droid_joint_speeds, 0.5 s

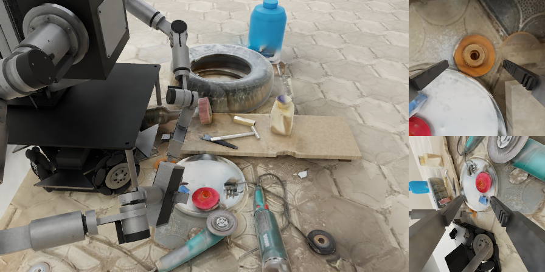R joints 112 -29 -126 -98 100 55 30, 310 -290 201, 25 67 -70, -24 -66 -71, 45. L joints 24 114 34 -49 -108 65 113, 216 9 50, -33 2 -94, 7 100 0, 91. Camera 418 -939 970, -5 76 -64, 100 7 0

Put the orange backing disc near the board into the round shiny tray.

[0.00, 0.00, 0.00, 0.00, 0.00, 0.00, 0.00, 0.51, 0.04, 0.02, 0.03, 0.03, 0.02, -0.02, 0.01, 0.00]
